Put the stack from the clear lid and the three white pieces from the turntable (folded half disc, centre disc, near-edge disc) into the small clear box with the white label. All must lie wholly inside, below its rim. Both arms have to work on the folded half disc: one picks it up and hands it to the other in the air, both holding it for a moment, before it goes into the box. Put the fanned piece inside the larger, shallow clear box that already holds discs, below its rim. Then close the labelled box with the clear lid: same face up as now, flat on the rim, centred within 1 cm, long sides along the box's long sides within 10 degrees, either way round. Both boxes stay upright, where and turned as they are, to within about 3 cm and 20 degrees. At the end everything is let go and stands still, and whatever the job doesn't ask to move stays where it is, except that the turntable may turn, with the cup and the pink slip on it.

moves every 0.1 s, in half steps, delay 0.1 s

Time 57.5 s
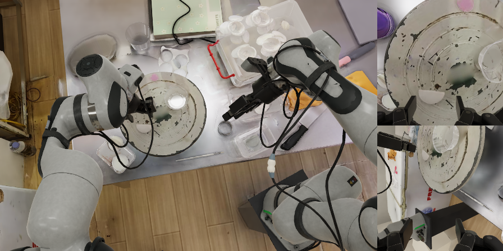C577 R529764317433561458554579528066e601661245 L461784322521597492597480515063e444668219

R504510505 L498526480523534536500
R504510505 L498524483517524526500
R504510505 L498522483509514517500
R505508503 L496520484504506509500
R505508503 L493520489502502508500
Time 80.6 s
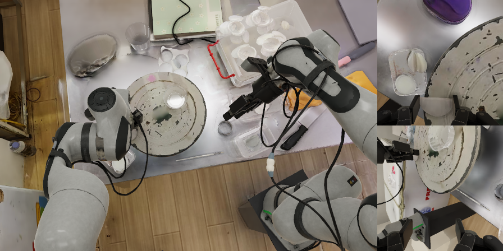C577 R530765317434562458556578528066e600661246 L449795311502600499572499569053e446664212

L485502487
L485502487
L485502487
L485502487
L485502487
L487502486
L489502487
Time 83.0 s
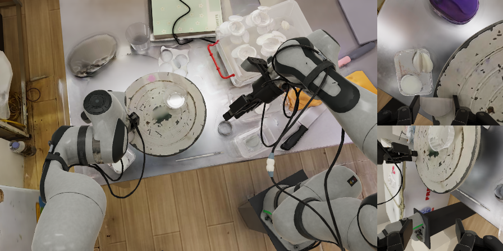C577 R530765317434562458556578528066e600661246 L447795309502600498572500569053e446664211

L504494505
L503494506
L503494506
L507494508
L509494512
L509494512
L509494512
L509494512
L509494512
L509494512
L507494511
L504496509
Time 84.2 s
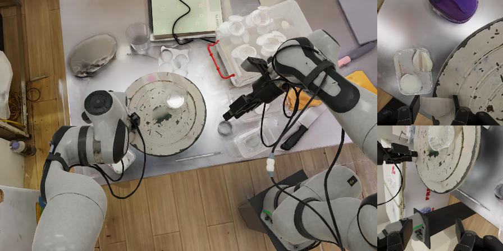C577 R530765317434562458556578528066e600661246 L447795309502600498572500569053e446664210

L501498505
L500500504
hold
hold
hold
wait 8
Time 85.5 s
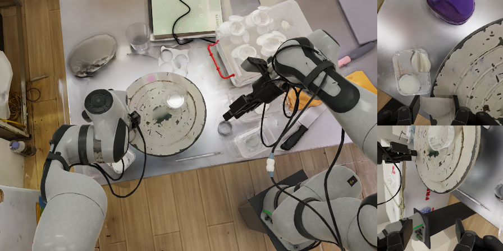C577 R530765317434562458556578528066e600661246 L448794310502600499572499569053e446664210

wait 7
L503496502
L508490502
L517476503499496497500
L526466503497494494500
L531456502496492486500
L534450501497490482500
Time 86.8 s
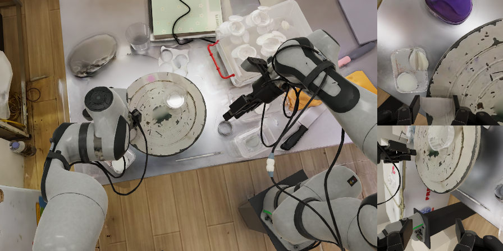C577 R530765317434562458556578528066e600661246 L450792311504600499570498571053e447664210

L533448498497488477500
L530448496497486473500
L525448493496484467500
L518448492496482463500
L514448492495480460500
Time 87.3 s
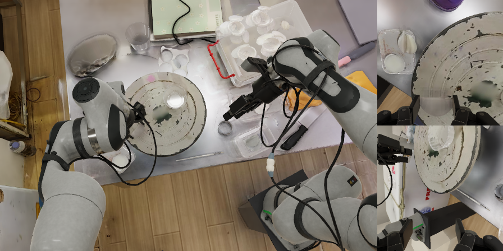C577 R530765317434562458556578528066e600661246 L457785313521598497560490579053e446664210

L513448494496478459500
R476494505494500510500 L515450495496478459500
R453488510490502522500 L516452493496478459500
R427482515486502533500 L516454493497478461500
R413486524483500538500 L513456494497478461500
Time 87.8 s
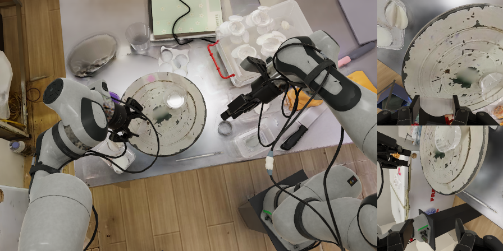C577 R526762317429557458551582525066e600660248 L462778313547588498541480589053e444664210

R430500525486498529500 L508466493498484471500
R427506534484498528500 L507468492498484471500
R421502542482498531500 L508466493500482468500
R433502540488498525500 L506474494501486475500
R429506542487498527500 L502476492500486472500
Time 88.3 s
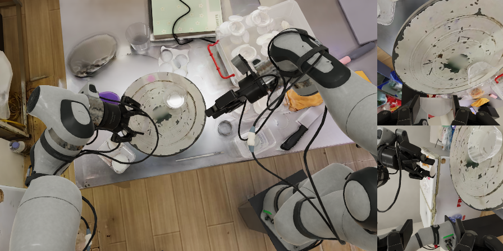C577 R512757317418534454531594514066e594659258 L465772314565576503524476594053e442664209

R421504542485498530500 L506478490497482468500
R432506537488498525500 L504484489499486474500
R427514534490498526500 L503488488498484471500
R418512531487500531500 L504486489498480467500
R432514526491500525500 L503492488499486474500
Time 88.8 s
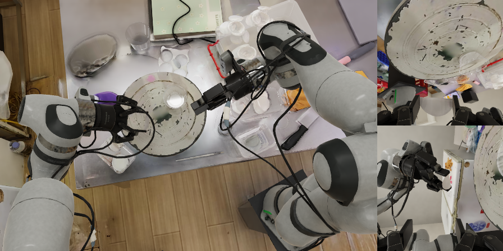C577 R500753320413512453511599504066e582660271 L467767315577563510508475597053e441664209

R428524516494498515500 L503492488498484471500
R422524511497498510500 L504488489498480467500
R415518500499498506500 L505484491497476461500
R415518491 L504488489497476461500
R435520493 L501494487498482471500
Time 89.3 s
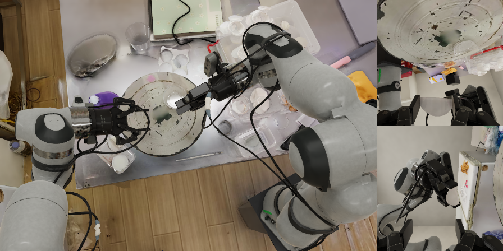C577 R488752320412499453500600498066e572663278 L469763316587546519490479597053e439664209

R445526496 L500496488499484474500
R452528500505500496500 L500494488498484476500
R453530501505502496500 L500494488500484477500
R456530500505502496500 L498498487499486481500
R466528503505502496500 L498496487499482474500
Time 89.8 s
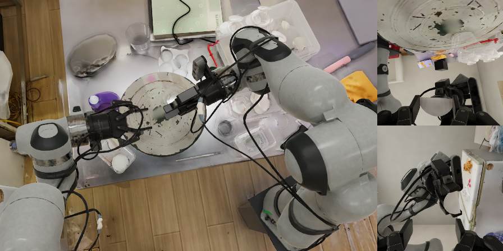C577 R480751316412498452498600498066e570663277 L470761316591532527477484596053e438664210

R474528508505502496500 L500492488497478468500
R480528511505502496500 L498492487497474461500
R483526513505502496500 L499494486496472459500
R482526511 L497494485496474463500
R482526511 L497496485497478468500
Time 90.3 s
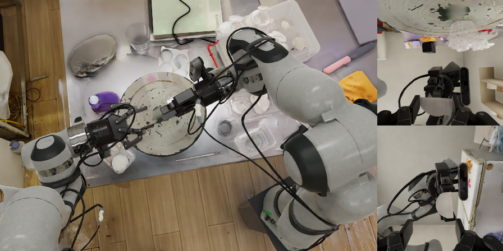C577 R478751315412498452499600498066e570663277 L471757317591513539461495592053e436665211

R482526511 L496496486498482476500
R482526511 L496494486499484481500
R482526511 L496498486500488488500
R485522510 L496502484501492494500
R488518509 L496504484
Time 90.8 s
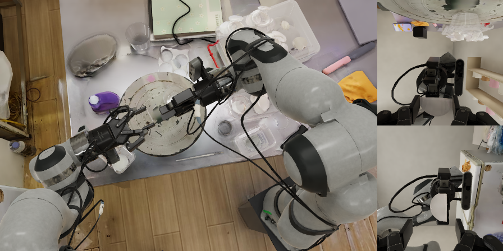C577 R477752316412499453500600499066e570663277 L472756317588501547453503588053e436665211

R493514508 L496504484
R498510508 L495504485
R498508508 L497504485
R498506508 L498502487
R499506506 L500502488
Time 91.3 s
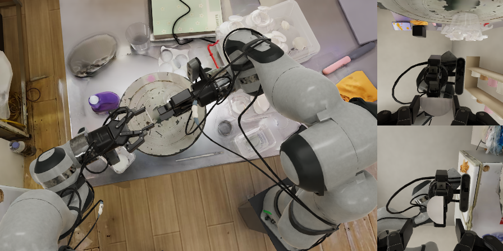C577 R476754316412500452500600500066e568663278 L471756317588500548452503588053e435665211

R499506506 L500500488
R499506506 L500500488
R499506506 L500500488
R499506506 L500500488
R499506506 L500502488
R500504504 L501500491
L502498492
L503496495
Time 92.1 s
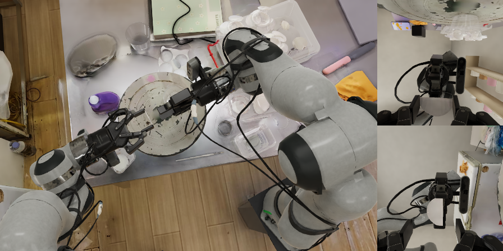C577 R476755317412501453501600500066e568663278 L471757316587500548452503587053e435665211

L505496496
L505496496
L503496495
L503496495
L503496495
L503496495
L503496495
L502496497
L502496497
L501496498
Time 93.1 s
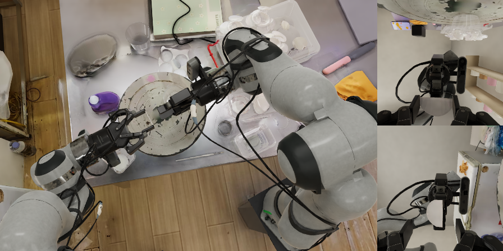C577 R476755317412501452501600500066e567664278 L471757315587499549452503587053e435665211

L501496498
L499496497
L499496497
R486500496 L499496497
R475500495 L501496498
R470502492 L501496498
R472506493 L501496498
R473510494 L501496498
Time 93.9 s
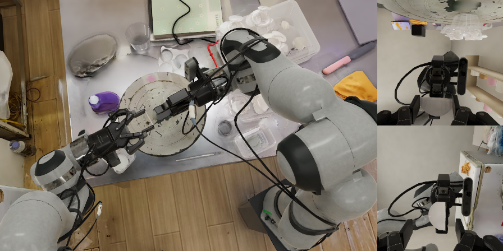C577 R474753316412499452499600500066e567664278 L471756315587499549451503587053e435665211

R477512496
R476514498
R474514497
R474514497
R479516497
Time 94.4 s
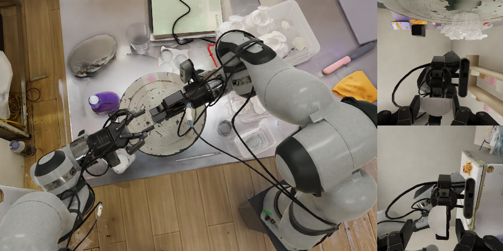C577 R470753314412498452498600500066e566664278 L471756315587499549451502587053e436665210

R484516500
R489514503
R491514504
R491514504
R491514504
R491514504
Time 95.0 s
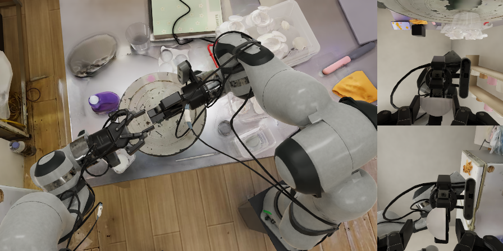C577 R469753314412498452498600500066e566664277 L471756315587499549451502587053e436665210

R494512503
R495508504
R498504503
R500502504
R500502504
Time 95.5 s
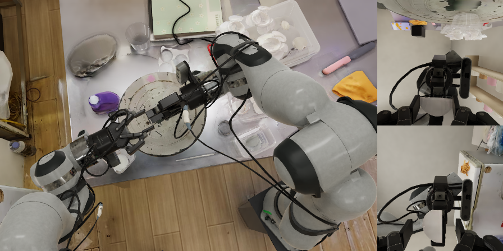C577 R468755314412500452500600501066e565664278 L471756315587500549451502587053e436665210

R501502503
R501502503
hold
hold
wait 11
R500496500500500500484
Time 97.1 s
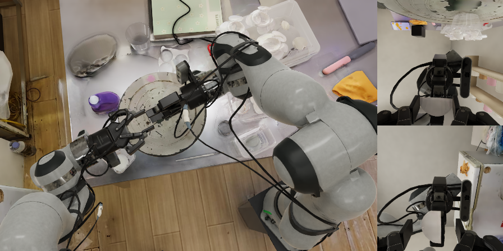C577 R468755314412500453500600500066e565664278 L471756315587500549451503587053e436665210

R498492499500500500484
R498492499500500500484
R499492497
R501494498
R501494498
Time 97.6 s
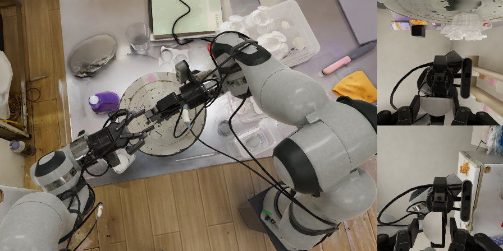C577 R468755314412500452500600500050e565664278 L471756315587500549451503587053e436665210

R501494498
R501494498
R501494498
R501496498
R501496498
R501496498
R501496498
R501496498
R501496498
R501496498
R501496498
R501496498
R502496497
R502496497
R502498497
R502500497
R502502497
R502502497
R502502497
R502502497
R502502497
R502502497498500499475
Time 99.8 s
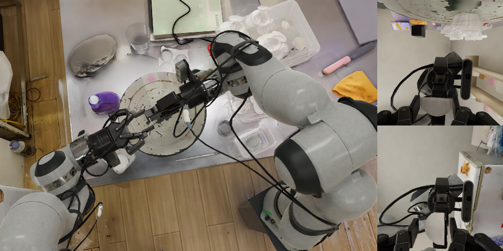C577 R468754315412500453500600500050e565664277 L471756315587500549451503587053e436665210

R502502497498500499475
R502502497500500500476
R503502495500500500492
R503500495
R503500495
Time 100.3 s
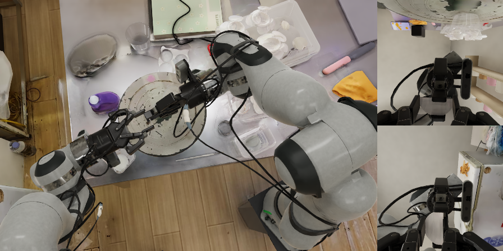C577 R468754315412501453501600500028e565664277 L471756315587500549451502587053e436665210

R503500495
R503500495
R503500495
R503500495
R503500495
R503500495
R503500495
R503500495
R500500496
R500500496
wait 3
L497500501500500500495
L497500501500500500495
hold
hold
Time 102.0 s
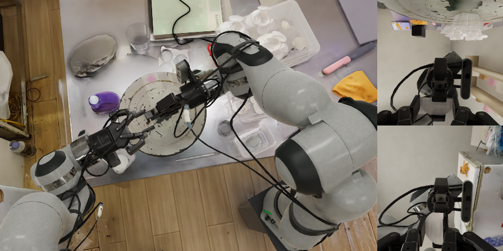C577 R468754314412501453501600500028e566664277 L471756315587500549451503587052e436665210

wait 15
L497500501500500500514
hold
hold
L497500501500500500487
R499498509 L498502499500500500485
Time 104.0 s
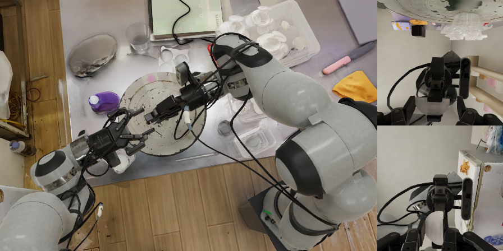C577 R468754313412500452501600499028e566663277 L471756315587500549451503587066e436665210

R499498509 L498500499500500500486
R498496499 L496500502
R498496499 L496500502
R498496499 L496500502
R498496499 L496500502
R498496499 L496500502
R498496499 L496500502
R498496499 L496500502
R498496499 L496500502
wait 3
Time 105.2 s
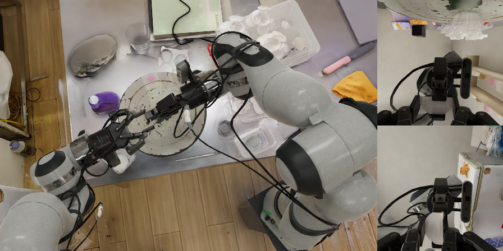C577 R468754314411501454501600500028e566663277 L471756315587500549451502587052e436664210

L500504500
R500502496 L500506500
R502502497 L500506500
R502502497 L500506500
R502502497 L500506500498500499513
R502502497 L500506500498500499513
R502502497 L500506500498500499512
R500510507 L500504500
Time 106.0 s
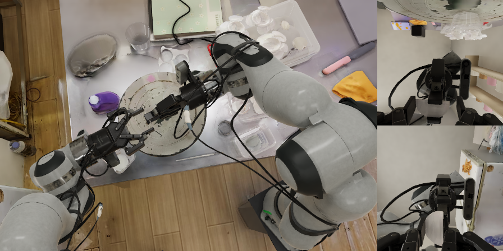C577 R468753313413499452499600500028e566663277 L471756315587500549451502587065e436664210

R499512509 L504504500
R498510511 L505504499
R500510512 L507504500
R498510511 L507504500
R500510512 L508502498
R500510512 L508502498
R523512525 L483504486
R546512536 L460504473
R573518542503504490500 L449506464502506504500
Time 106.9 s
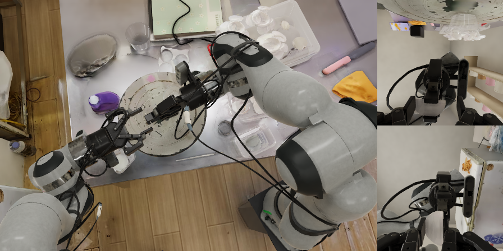C577 R469753312413500451500600500028e566663277 L469756315587501550450502587065e436664210

R591520543506504482500 L449508452505514507500
R581518535507504481500 L463504456507516508500
R580516521509504475500 L473504459513522514500
R580520509512504468500 L479508460516528521500
R570518503512506468500 L485508462517528519500
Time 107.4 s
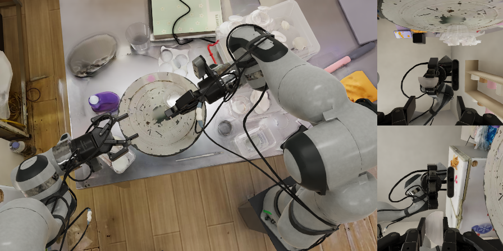C577 R484758317415511448510599505028e571663277 L459758311588507547453498588065e433664208

R577518498512508468500 L481510464518530522500
R584520495513508466500 L481514461519532523500
R576520495512508470500 L482514462519530520500
R581520496513508469500 L480516463518530522500
R584524495514508467500 L479518460519532523500
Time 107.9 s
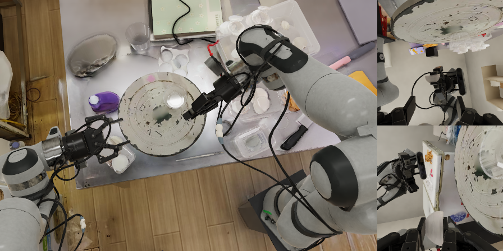C577 R498763316422534448531594514028e582660268 L454759307592518535467483593065e432664208

R576522495512510470500 L480518463516530521500
R577522494512510470500 L478520462518532522500
R581524491514508467500 L476522461517534523500
R571522493512508470500 L479520465516532521500
R573522493515508470500 L475522463516532521500
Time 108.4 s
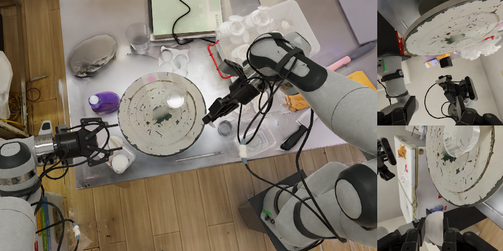C577 R514769315432554451550584523028e592659259 L449762302592531524485471595065e432664208

R577526494516508468500 L472524461517532523500
R569524496515508470500 L474524462515530522500
R570524494515508470500 L472526461517530523500
R576526493516506468500 L470528460517532526500
R568524493516508472500 L474526462514530524500
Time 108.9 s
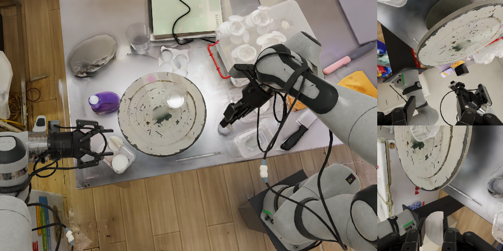C577 R529774314446571454566569530028e597660250 L443765298589543514504462592065e432664207

R570528494516508472500 L474524462514528524500
R576532493519508472500 L476524461516530525500
R576534493519506472500 L477524459516530525500
R573542493518506469500 L479526460516532528500
R571550493520506465500 L480528459518534533500
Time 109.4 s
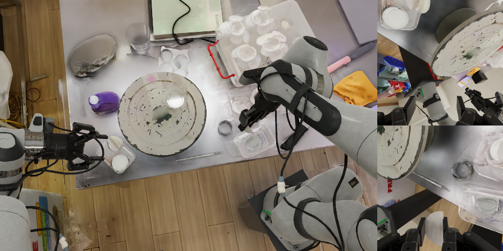C577 R545780313463584460578551537028e599661242 L436769295583556507522456587065e432664207

R551542495519506472500 L489522464515530527500
R541550493520504470500 L493526464515534530500
R537558496523504465500 L493532459516536532500
R527576497524504458500 L493540457519540536500
R517588498525502457500 L495542456519542539500
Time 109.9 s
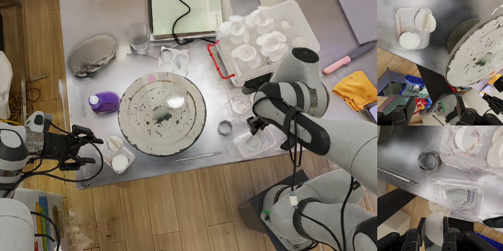C577 R555790312485594469586528542028e597661238 L431773293571571501544455577065e435663204

R508598498520502461500 L500542456520542537500
R507606500518502464500 L503540458519540536500
R506590501510504474500 L508532458514534529500
R504592500505504484500 L508536458513534530500
R504594500501504494500 L507540460515538534500
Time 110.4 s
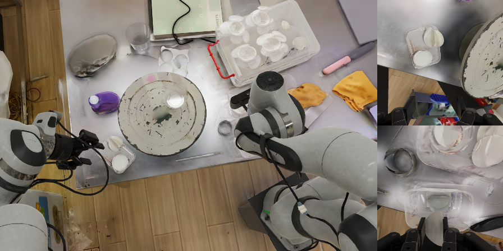C577 R557805311508598481589502546028e589659244 L428779291553585499566459562065e439661200

R506596501 L509546464516540537500
R508598498501506498500 L513548466518542538500
R508572498 L516552468517544539500
R505546499 L516556468517544539500
R503524502 L518560469517544539500
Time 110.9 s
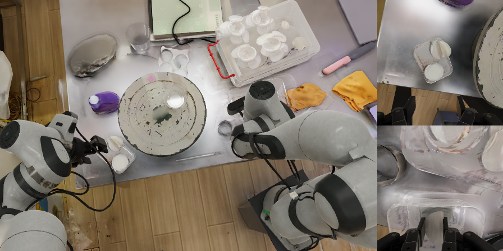C577 R557819310510598481589500546028e581659260 L427786291532595502585470544065e444660196

R500510507502506501500 L518562469517544539500
R498504511502506501500 L518562469516544541500
R498504511503506502500 L517562471516544541500
R498504511502506501500 L520568473512536532500
R499504509502506501500 L524574475507528525500
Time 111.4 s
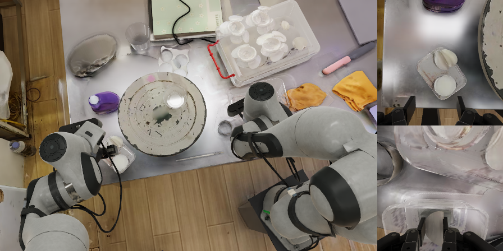C577 R558820310510598480589500546028e579659262 L429797292508599512597489521065e447660195

R499504509502506501500 L524582479501518514500
R499504509502506501500 L524588486496512507500
R499504509502506501500 L524588491492510502500
R499504509502506501500 L523580492492508502500
R499504509502506501500 L523570492493508500500
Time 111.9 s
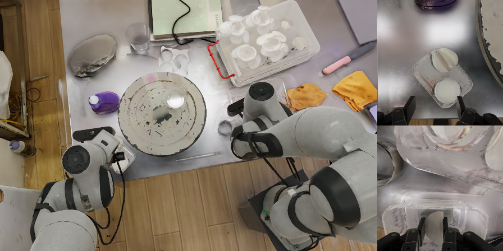C577 R558820310510598480589500546028e579659262 L431807292501599516599497514065e446661201

R499504506 L522558494493508500500
R498506503 L519550495493508500500
R499506502 L518544497493508500500
R498504499 L516542496493508500500
L515544495493508500500
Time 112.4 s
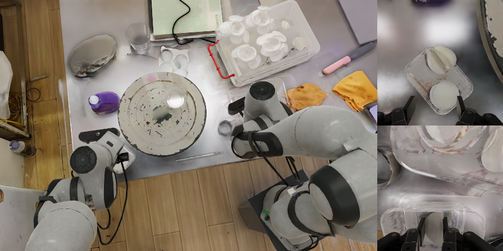C577 R558821311510598481590500544028e579659263 L433813292501599516599497514065e443663207

L513544494493506500500
L511542493493506500500
R498502499500502500512 L509536492493506500500
R498502499500500500512 L510530490493508500500
R498502499500500500512 L509526489493508500500
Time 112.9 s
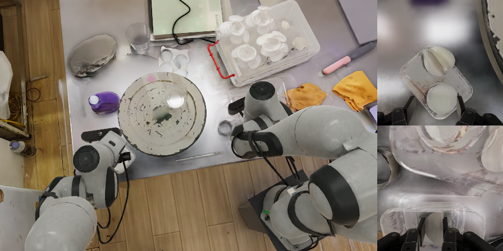C577 R558821311510598481590500544033e579659263 L434816293501599515599497514065e442664210

L509524489493508500500
L507524488493508500500
L508524486493508500500
L508524486493508500500
L508524486493508500500
L508524486493508500500
L508524486493508500500
L507522488493506500500
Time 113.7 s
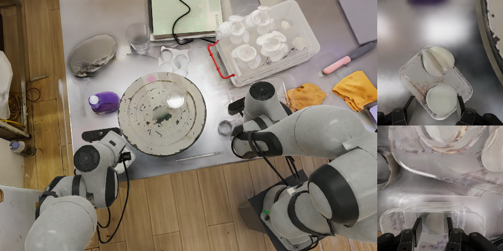C577 R558821311510598481590500544040e579659263 L434817293501599515599497513065e442664211

L505518491496504500500
L502510497
hold
hold
hold
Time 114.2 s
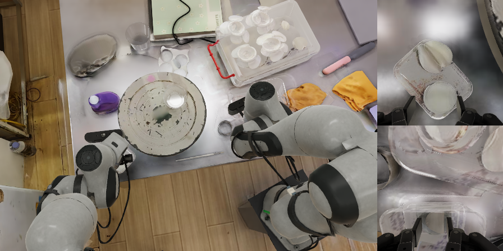C577 R558821311510598481590500544040e579659263 L435819292501599513599497511065e441665213

hold
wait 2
L505504507
L511510513502502504500
L513512514
L511518513
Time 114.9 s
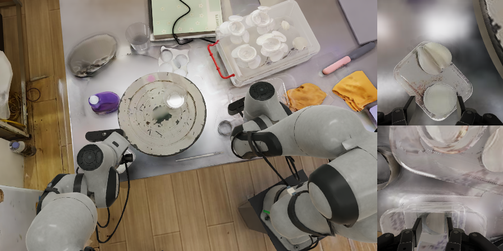C577 R558821311510598481590500544040e579659263 L435820293500599513600499510065e441665214

L508522509
L503516506
L501518505
L500518504
L500514504
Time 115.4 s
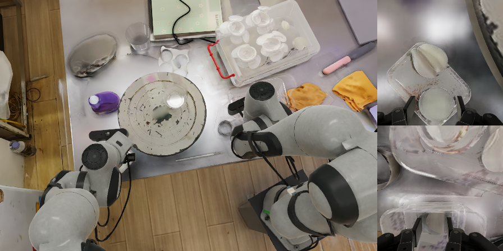C577 R558821311510598481590500544040e579659263 L436822293499599513600499509065e441667217

L502516504
L502518504
L502514504
L502510504
L502506504
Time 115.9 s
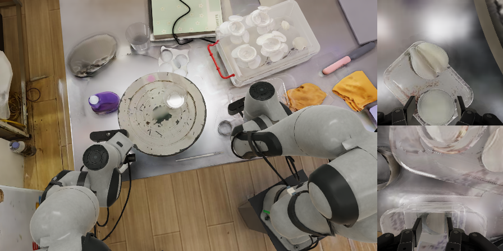C577 R558821311510598481590500544040e579659263 L436825293499599513600499509065e441668220

L501502505
hold
hold
hold
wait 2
L501502498500498500495
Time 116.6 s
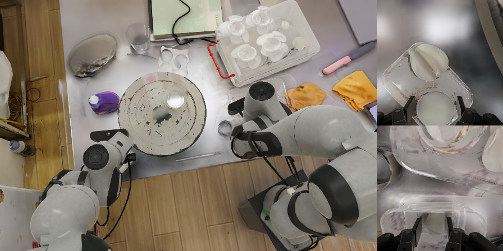C577 R558821311510598481590500544040e579659263 L437826294500599514599499510065e440669220

L501502498500498500495
L501502498500500500490
L500502500500500500494
L501502498500500500495
L500504496
